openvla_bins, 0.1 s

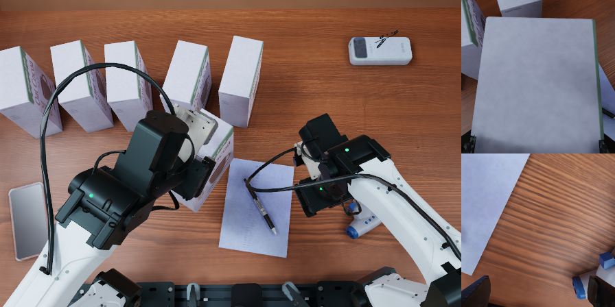R 188 95 822, 1 36 93, 93 -35 12, 69. L -62 1 685, 34 -23 91, 84 51 -18, 61. Camera 911, -1 -31 -95

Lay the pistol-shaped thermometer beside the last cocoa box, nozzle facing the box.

146 124 128 138 125 131 188 148 129 130 128 129 132 53
